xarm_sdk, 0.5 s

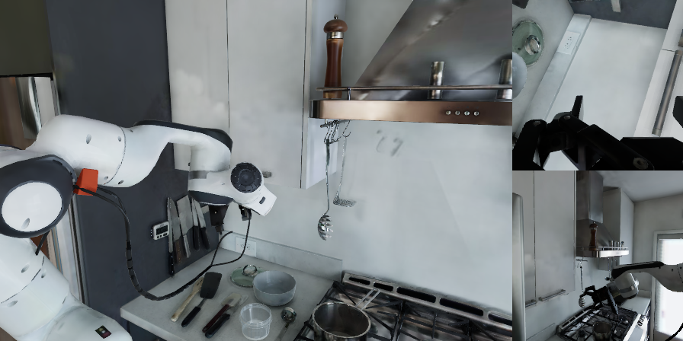R 559 32 497, 69 59 -43, 23 38 90, 89. Camera -243 -602 822, 79 57 -23, 58 -81 0
arm.set_servo_cartesian([558.9, 32.3, 496.6, 115.4, 7.1, 133.8])
arm.set_gripper_position(850)

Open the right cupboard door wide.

arm.set_servo_cartesian([593.0, 98.7, 533.2, 90.5, 0.2, 118.3])
